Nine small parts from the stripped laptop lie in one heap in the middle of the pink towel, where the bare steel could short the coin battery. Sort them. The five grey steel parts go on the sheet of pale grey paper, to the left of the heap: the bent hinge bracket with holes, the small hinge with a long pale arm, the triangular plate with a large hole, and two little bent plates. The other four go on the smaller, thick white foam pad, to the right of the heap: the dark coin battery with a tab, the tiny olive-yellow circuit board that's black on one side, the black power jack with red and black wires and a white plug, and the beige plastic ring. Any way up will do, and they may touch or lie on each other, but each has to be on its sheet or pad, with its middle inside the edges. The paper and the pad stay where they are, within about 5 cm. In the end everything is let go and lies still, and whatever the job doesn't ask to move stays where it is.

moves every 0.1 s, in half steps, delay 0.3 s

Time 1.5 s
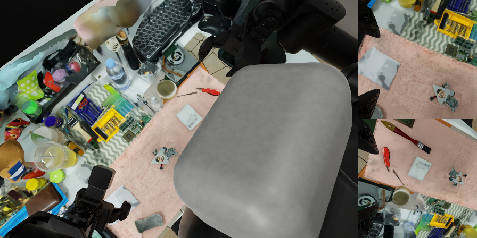C577 R523674326463592485409468528093e625633306 L448691233502598519594505466093e436610154

R453564419523434478500 L473514464471514511500e447434576
R454564420523436478500e371542526 L470508467479508511500e463444553
R462550435519450482500e394518527 L472502477488504508500e479458529
R475536456515460487500 L484500488494500503500
R486518479507480493500 L497500497
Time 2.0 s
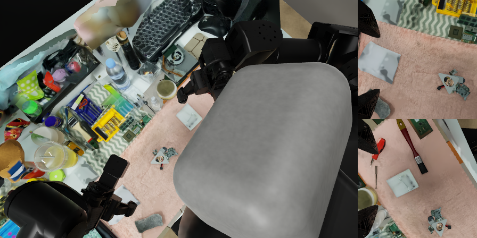C577 R513689306491599493406489466093e604636321 L451696232502600504589500455093e425605170

R495508493503494497500
hold
hold
hold
hold
